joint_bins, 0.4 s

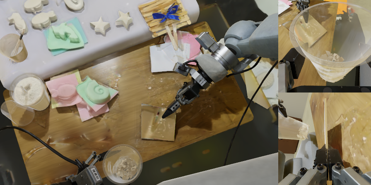R joints -157 -53 64 80 104 -15 -68, 290 -60 32, -46 83 -33, 41 -13 -90, 2. L joints 134 -21 -47 -134 -30 -6 28, 177 72 103, 23 -87 -44, -96 -29 7, 77. Camera 108 56 920, 28 -7 -96, -23 -97 0

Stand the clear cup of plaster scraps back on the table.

130 126 124 128 130 130 127 0 96 153 142 140 112 128 123 141
